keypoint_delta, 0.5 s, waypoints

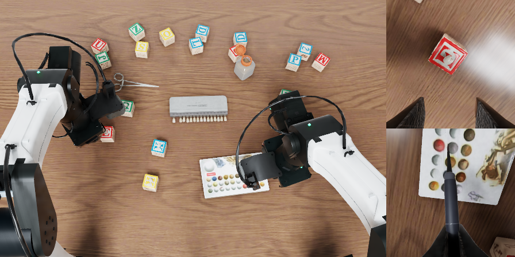R 199 845 226, -8 100 3, -34 -6 94, 8. L -212 829 305, 8 100 4, 56 -1 -83, 41. Camera 910, 2 93 35, 100 -2 0

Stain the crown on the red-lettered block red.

R500500500497499508503500492 L517508522504502507499498514
